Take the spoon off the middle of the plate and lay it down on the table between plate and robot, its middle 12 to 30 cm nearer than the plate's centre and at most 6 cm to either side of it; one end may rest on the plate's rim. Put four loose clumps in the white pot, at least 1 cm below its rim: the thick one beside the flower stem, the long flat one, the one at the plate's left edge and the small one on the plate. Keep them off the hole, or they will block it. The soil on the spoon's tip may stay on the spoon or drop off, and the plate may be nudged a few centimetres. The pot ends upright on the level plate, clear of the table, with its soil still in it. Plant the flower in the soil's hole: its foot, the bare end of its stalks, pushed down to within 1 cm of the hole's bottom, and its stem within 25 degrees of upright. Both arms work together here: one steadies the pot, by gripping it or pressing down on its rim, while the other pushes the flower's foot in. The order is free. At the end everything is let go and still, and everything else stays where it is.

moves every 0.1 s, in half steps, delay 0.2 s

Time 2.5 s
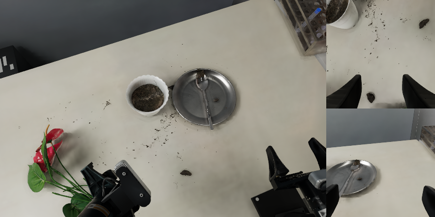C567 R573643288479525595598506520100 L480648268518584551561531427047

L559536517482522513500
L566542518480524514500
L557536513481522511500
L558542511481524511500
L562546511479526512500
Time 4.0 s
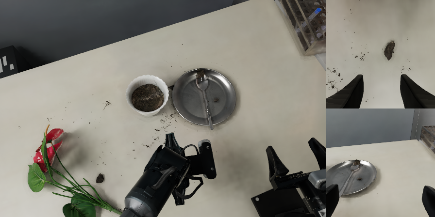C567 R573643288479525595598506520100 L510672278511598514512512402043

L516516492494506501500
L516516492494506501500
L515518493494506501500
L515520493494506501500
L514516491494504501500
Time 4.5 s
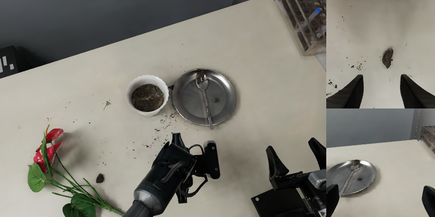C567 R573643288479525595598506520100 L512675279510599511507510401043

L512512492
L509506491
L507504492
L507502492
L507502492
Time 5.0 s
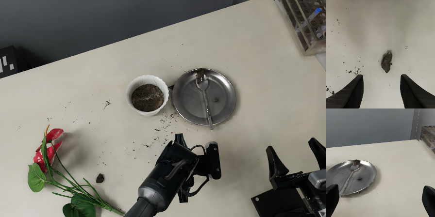C567 R573643288479525595598506520100 L513677278509599509505509400043

L506502493
L505502496
hold
hold
hold
hold
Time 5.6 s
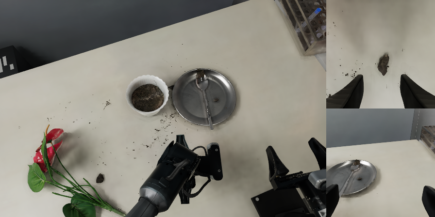C567 R573643288479525595598506520100 L514678278510599507504507400043

R494490505493498499500 L503512501496500502500
R487480510485496500500 L506524499494500505500
R472466530473492499481 L508540498491500509500
R460454547469490499481 L507550497489498509500
R466462542476492500491 L504540498491498509500
R462470551478494501485 L500532500495498504500
R457482559473494499486 L498526501
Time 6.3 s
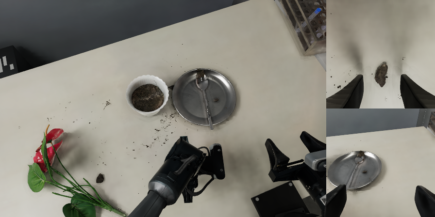C567 R569640292476541588597508523082 L516684277506600502504502400043

R459484559476496500494 L499520503
R458492561477498497487 L498520501
R455504565472498495487 L498522501
R459508559474498496494 L498524501
R456518558473498495489 L498524501
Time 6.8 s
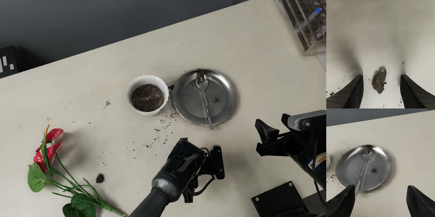C567 R561639303473558577596513523059 L516687277505600500504500400043

R453528557469498495489 L498522501
R457528551471500494494 L498522501
R457536551470500492488 L498524501501498502460
R455542550468502493489 L498524501501498502460
R461540544472502491495 L495524498499498503472
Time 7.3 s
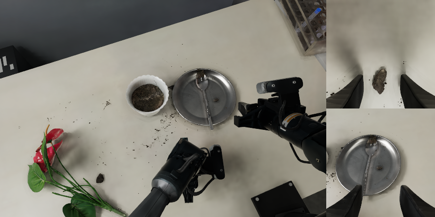C567 R552644314476574562597513522042 L516687277505600500504500400036

R462544542470502492491 L493524499499498503487
R460552543468502488491 L493524499499500503488
R464548536471502489495 L493524499499500503488
R464554532471504489500 L493512499501500502490
R463560530468506488500 L493500499504500498490
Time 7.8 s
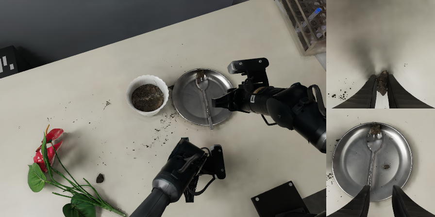C567 R543654324482587545598511518026 L517687277505600501504501400012

R468552526471506489500 L493498499
R472556521473504488500 L486474513506498499490
R472560520472504487500 L479450527508496498490
R474556516475504489500 L476440533508496498490
R482544508481504491500 L469426552514494498490
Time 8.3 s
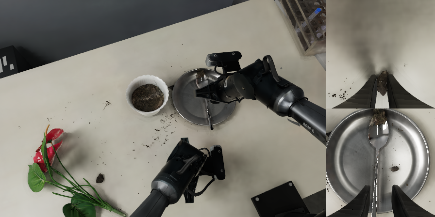C567 R537666330490596527599507513025 L516687277506600502504502400012

R489532505487502495500 L464424565517494499490
R493526503491502495500 L459424569519494498490
R495516503495502498500 L456428571519494498490
R496508502 L452430573519494498490
L452430573520494500490
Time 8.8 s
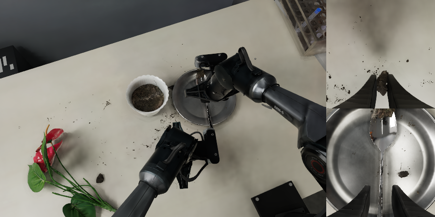C567 R534674331495598517599503511025 L512677288508599510509509401012

L450432574520494500490
L448438573520492500490
L447444571517492499490
L445454572517492499490
L443458572517494499490
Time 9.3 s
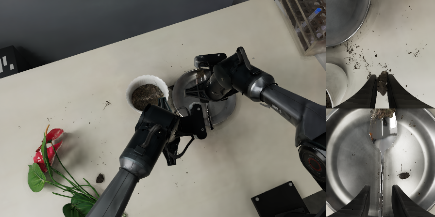C567 R533675332495598517599503511025 L504665302510597522515520403012

L443460572517492499490
L439466574517492499490
L439472574518492496490
L441478573518494496490
L458482552514496498490
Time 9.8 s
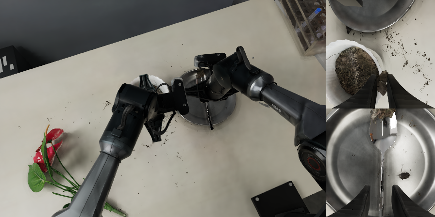C567 R533675332495599516599503511025 L494660317511594532520530407012

L470488549514496496490
L475492547514496496490
L477494546514496496490
L474494543512496497490
L477490537512496497490
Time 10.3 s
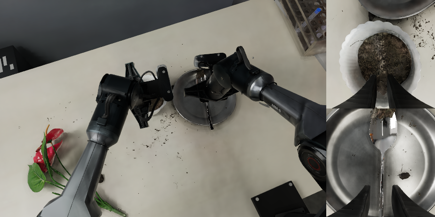C567 R533675332495599516599503511025 L486661326511592538523535409012

L482488533512498497490
L489486523509498496490
L491488519509498496490
L491490519507498497490
L491494519508498498490
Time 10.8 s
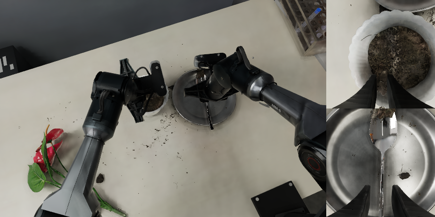C567 R533675332495599516599503511025 L483663331511591541525537411012

L489498518508498498490
L490496518508498498490
L491492515506498499490
L493490510
L493486510
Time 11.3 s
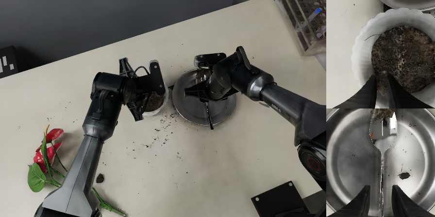C567 R533675332495599516599503511025 L482665333512590543525539411012

L493482508
L493482508
L494482507
L494484505
L495486504
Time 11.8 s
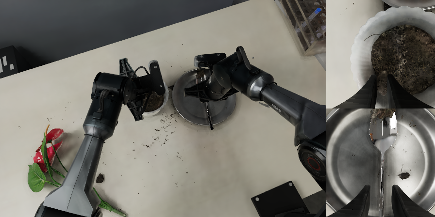C567 R533675332495599516599503511025 L482665333511590543525539411012

L497488503
L499490503
L501490502
L501492502
L501496502
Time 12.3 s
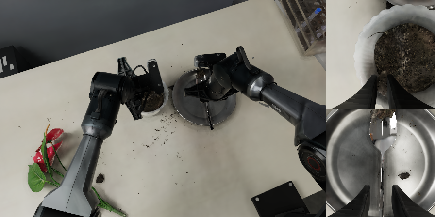C567 R533675332495599516599503511025 L481665334511589543526539412012

hold
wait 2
R500510504 L505512502
R502518508498500496500 L509524505
R501530511 L511536506
R499538512500500496500 L511550504
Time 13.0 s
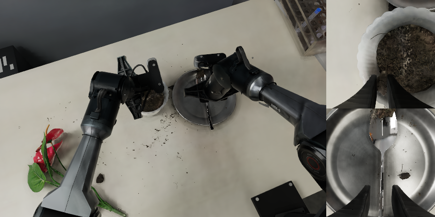C567 R533676332496599516599503510025 L481664334512589545526541413012

R501536511 L507552501
R500530513 L505550497494502501490
R500520513 L505540496494502501514
R500514509 L504532494496502502510
R501510506 L506528493496502502507
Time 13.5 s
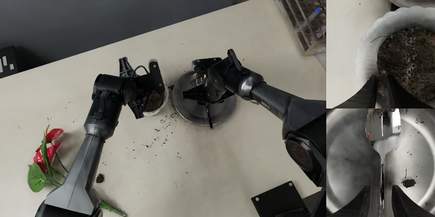C567 R533683333498599513600501510025 L482667336512588546527542413013

R503506505 L506524493
R502506504504498498475 L505502491
R503506503502498499475 L504488489
R503506503502498499489 L496464473492500502500
R503506503 L490442459488498503500
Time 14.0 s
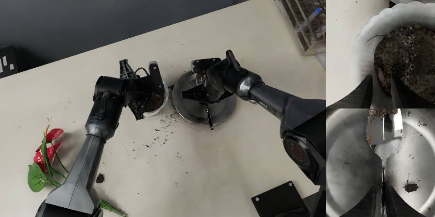C567 R533684333498599514600501510008 L482669336512588546527542413022

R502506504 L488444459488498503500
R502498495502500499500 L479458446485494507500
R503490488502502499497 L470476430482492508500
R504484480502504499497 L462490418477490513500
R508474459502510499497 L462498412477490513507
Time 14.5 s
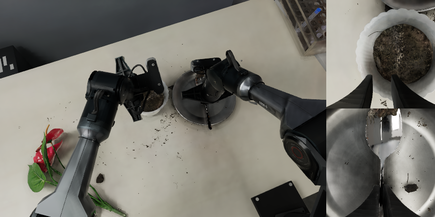C567 R533684334498599515599501510004 L481659329510590542528538412022

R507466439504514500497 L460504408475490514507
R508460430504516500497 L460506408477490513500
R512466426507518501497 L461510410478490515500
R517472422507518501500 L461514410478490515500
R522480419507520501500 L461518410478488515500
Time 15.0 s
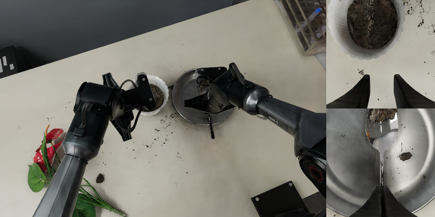C567 R535680323500599517600499503000 L473657313501595530532529410028

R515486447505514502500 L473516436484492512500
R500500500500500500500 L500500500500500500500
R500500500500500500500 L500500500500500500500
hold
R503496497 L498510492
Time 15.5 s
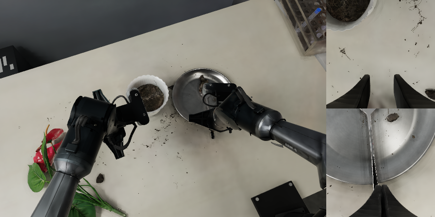C567 R537678312502598519600499495000 L468657303494597524535525410028

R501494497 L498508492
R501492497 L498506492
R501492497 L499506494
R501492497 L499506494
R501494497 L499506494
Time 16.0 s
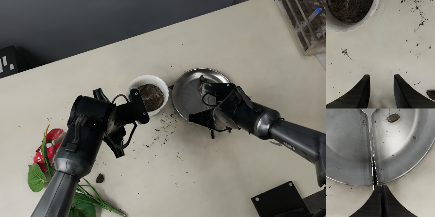C567 R537678312502598519600499495000 L468657303494597524535525410028

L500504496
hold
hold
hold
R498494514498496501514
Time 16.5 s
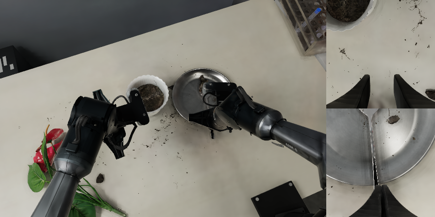C567 R537677312502598520600500495000 L468658303494597523535524409028

R495488531498494501506
R489480558499488503510
R488476578497484503508
R491482566497486503506
R495500546497490503511
R497516532496492502511
